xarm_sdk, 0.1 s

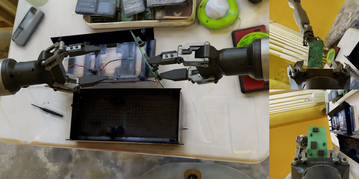R 336 -35 216, 0 99 -12, -21 -12 -97, 56. L 347 75 223, 15 -96 -22, -42 14 -90, 83. Camera 150 -194 853, 21 29 -93, 4 -96 -29
right.set_servo_cartesian([336.3, -35.5, 216.0, -97.0, 12.0, -1.4])
right.set_gripper_position(469)
left.set_servo_cartesian([347.5, 75.1, 222.8, -103.7, -22.8, -166.0])
left.set_gripper_position(694)

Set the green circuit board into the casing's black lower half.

right.set_servo_cartesian([339.7, -26.4, 224.1, -93.5, 14.2, -1.2])
right.set_gripper_position(385)
left.set_servo_cartesian([351.2, 61.8, 228.4, -100.7, -21.4, -168.1])
left.set_gripper_position(703)
